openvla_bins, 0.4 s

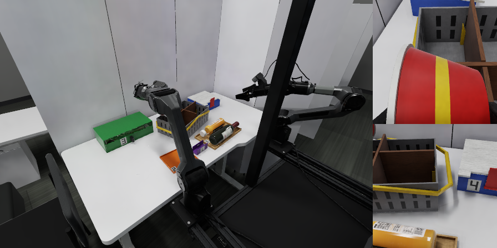R 300 -167 1018, -78 3 63, 55 -43 71, 99. L -112 -116 1056, 43 14 89, 84 31 -45, 60. Camera 662, 0 -84 -54

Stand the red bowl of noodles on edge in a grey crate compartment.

128 128 128 128 128 128 254 129 149 143 113 124 136 145
